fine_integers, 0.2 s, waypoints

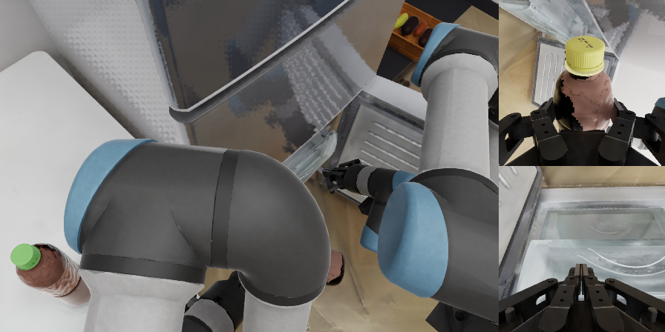R 406 -474 -311, 68 -3 -73, 4 100 -1, 1. L 313 -104 -11, 13 -87 -48, 30 -42 85, 61. Camera 187 59 757, 33 -33 -89, -71 -71 0
40646,-47369,-31063,454,23913,-273,132,31281,-10445,-1080,20295,4002,-579,6145

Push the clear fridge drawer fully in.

42229,-45111,-32869,173,23551,-76,0,31281,-10445,-1077,20289,3996,-571,2175
